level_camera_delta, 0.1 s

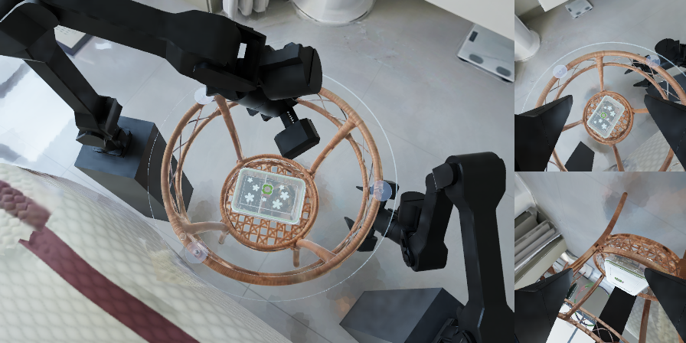R 256 901 229, -50 63 60, -29 53 -80, 86. L 69 551 309, 51 83 22, 38 1 -92, 86. Camera 721, 0 94 33, 100 0 0

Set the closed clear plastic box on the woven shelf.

R500498504500502501500 L500500500500500500499
